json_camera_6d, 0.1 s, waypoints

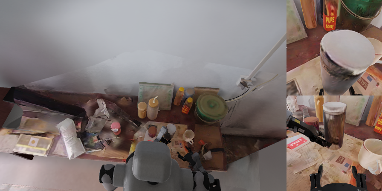R 297 415 1212, -48 -49 73, 86 -42 28, 70. L 181 335 1290, 54 -10 83, 75 50 -43, 65. Camera 1300, 1 -54 -84
{"right": {"position": [0.297, 0.415, 1.212], "rotation": [-0.168, -0.766, -0.620, 0.864, -0.418, 0.282], "gripper": 0.070}, "left": {"position": [0.181, 0.335, 1.290], "rotation": [0.370, -0.863, -0.345, 0.753, 0.496, -0.433], "gripper": 0.065}}

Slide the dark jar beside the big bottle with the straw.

{"right": {"position": [0.297, 0.415, 1.212], "rotation": [-0.169, -0.767, -0.619, 0.864, -0.417, 0.281], "gripper": 0.070}, "left": {"position": [0.185, 0.326, 1.291], "rotation": [0.362, -0.866, -0.345, 0.759, 0.489, -0.429], "gripper": 0.064}}
